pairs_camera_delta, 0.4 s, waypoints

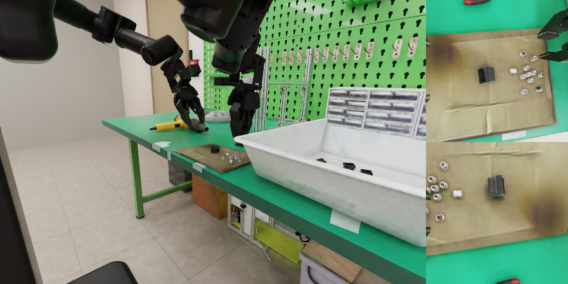R 90 -27 729, -8 93 35, 77 -16 62, 26. L -63 -74 838, 41 91 -4, -76 32 -56, 48. Camera 255, 0 -96 -27

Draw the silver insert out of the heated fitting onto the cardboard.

R: position x=+12 y=-48 z=-19 rotation rx=+6.9 ry=-0.7 rz=+4.7 grip=+44 | L: position x=-24 y=-41 z=+26 rotation rx=+3.3 ry=-1.5 rz=+1.7 grip=+22
